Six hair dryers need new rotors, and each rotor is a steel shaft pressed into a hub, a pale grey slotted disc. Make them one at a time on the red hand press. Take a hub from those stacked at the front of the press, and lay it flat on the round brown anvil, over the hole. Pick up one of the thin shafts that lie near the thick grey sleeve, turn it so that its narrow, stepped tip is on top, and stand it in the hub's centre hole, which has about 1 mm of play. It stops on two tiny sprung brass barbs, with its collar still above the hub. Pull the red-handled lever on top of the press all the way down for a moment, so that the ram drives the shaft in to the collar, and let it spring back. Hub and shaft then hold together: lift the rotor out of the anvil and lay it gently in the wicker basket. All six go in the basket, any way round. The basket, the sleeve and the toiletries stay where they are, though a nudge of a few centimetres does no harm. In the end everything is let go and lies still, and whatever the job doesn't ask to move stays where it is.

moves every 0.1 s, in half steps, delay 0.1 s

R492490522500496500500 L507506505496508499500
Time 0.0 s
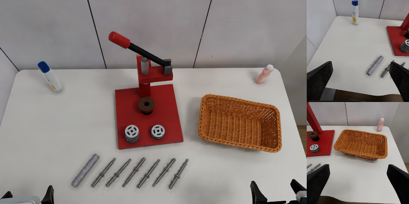C562 R579668278495550587600503504100 L420673275490554583599498514100

R484480544500490500500 L514512509490514500500
R475474568502486500500 L519520515486520501491
R467470582504482499500 L522526520480524500491
R464468587504482501500 L527526521480526500495
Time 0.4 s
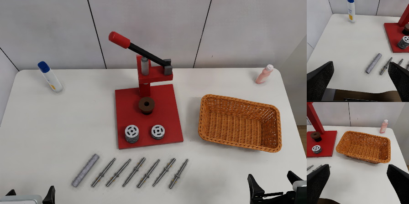C562 R577666284491550586600503508100 L422674275495558581600499507094

R473478560504488501500 L518516517486518501500
R473482560504490501493 L518516517486516503494
R468484567506488499493 L520518520484518503494
R459484580504484499500 L527524523480522504500
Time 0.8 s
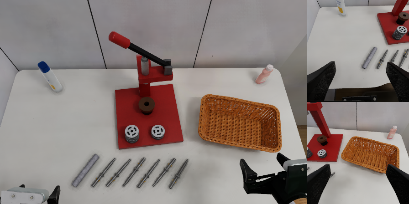C562 R571664294484550585599504516096 L425678277503566575600499496088

R469486561506488499500 L522518520486518503500
R463490560506488499500 L522520520486518503492
R458492565506486501500 L529522521482520502493
R448496578506484501500 L531526524478520504500
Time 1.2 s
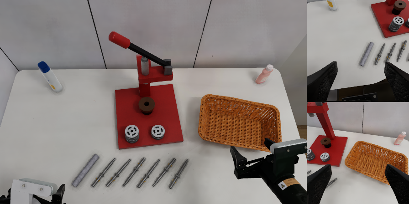C562 R566664304478550584597503524094 L428681280510572568599501485081

R461494559506488501500 L520520520484514503500
R456496558506490501494 L523520522485514505492
R448502559506488501494 L527524523483516505492
R440508567506486501500 L532528526479520506500
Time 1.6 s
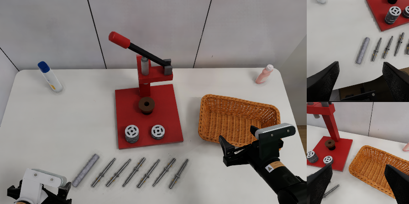C562 R558666313472550582595503531090 L432685282513579559597501477074

R456504554506490501500 L525520522485514505500
R453506550506490501500 L527518523485514505492
R447514551506488501500 L534520526483514505492
R436522556506486501500 L536524530479516508500
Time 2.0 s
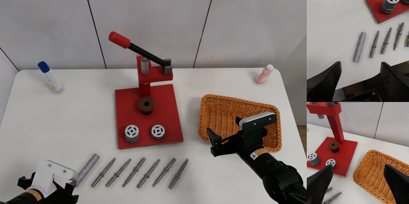C562 R551670320467549580593503537089 L436690285515586548595502468067

R452514544506490501500 L527516525485510505500
R449516541507490503494 L528516527485510505491
R443524540507488503494 L530520529483512507491
R433532544507488503500 L537526531480516510500
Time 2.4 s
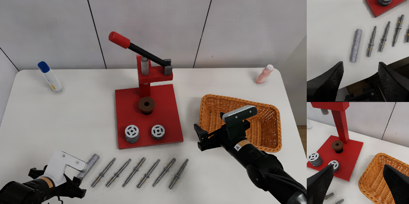C562 R542676326462550578590503543085 L439693288514592537592502462058

R450522534507490503500 L529518525485512507500
R449526530508490500500 L530518527485512507491
R443534530506488501500 L532522528482512510491
R432544530506488501500 L539528531478514512500
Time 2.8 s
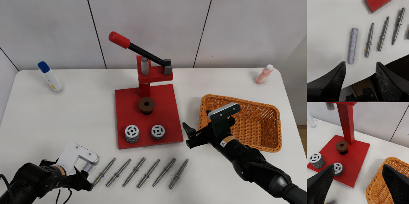C562 R534683331457549576588503548083 L444697291511596526590502456050

R450530524506492501500 L531522524485510509500
R451532520507490503495 L529524523483510509491
R449540518507490503495 L531526524482510510491
R438552516507488503500 L536532530476512513500
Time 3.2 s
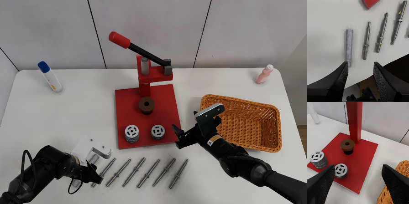C562 R526690333453549573585502553080 L448702295506599514587502451042

R449536512506490501500 L526524519482510510500
R453536507507490503500 L526528517480510512492
R456538505507492503500 L525532513480510512492
R456542503506492501500 L527534515480510514495
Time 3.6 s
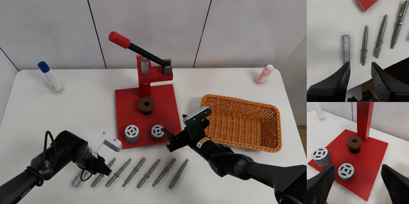C562 R518699333449549571582502558079 L453706299501600505585501447034

R462536503506492501500 L523530512482508512500
R471524506506494501500 L516522509485506509500
R477518507506496501500 L509522504489504506500
R478514504506496501500 L506524501491504506500
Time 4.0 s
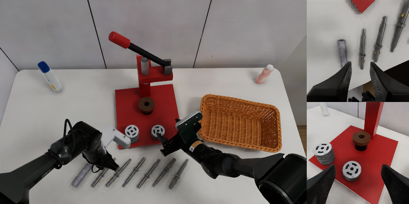C562 R513706332446548569579502561079 L456710302496600496583501444031

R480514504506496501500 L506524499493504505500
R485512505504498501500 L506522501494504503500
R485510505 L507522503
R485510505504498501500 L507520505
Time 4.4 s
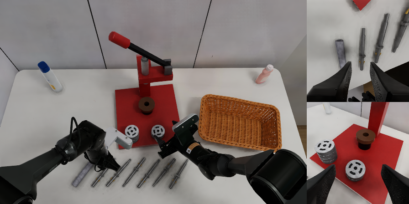C562 R511709331445548568578501563079 L456714301494600492583501444031

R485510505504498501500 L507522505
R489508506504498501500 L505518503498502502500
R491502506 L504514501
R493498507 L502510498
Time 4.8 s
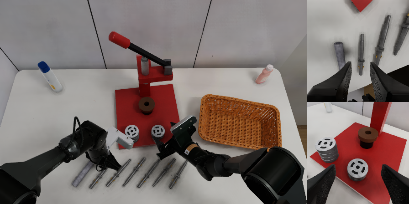C562 R510711331444548568577501563079 L457716302494599492582501443031

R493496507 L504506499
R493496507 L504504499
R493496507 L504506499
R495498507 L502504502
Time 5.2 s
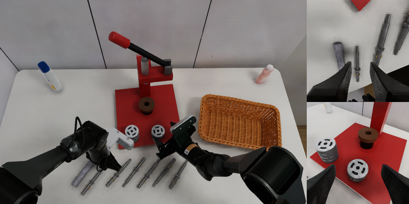C562 R509711331444547568577501563079 L457717301493599491582501443031

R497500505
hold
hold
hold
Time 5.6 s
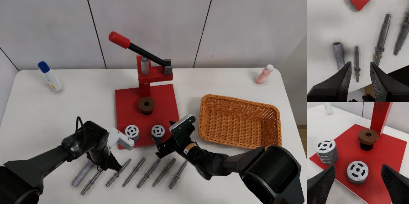C562 R509711332444547568577500564079 L457717302493599491582501443031

hold
R486516513502500502500 L487508488
R475530527 L475514478
R473540530502500502494 L458530463
R478540525502500500494 L446538454
R488528513 L457530466
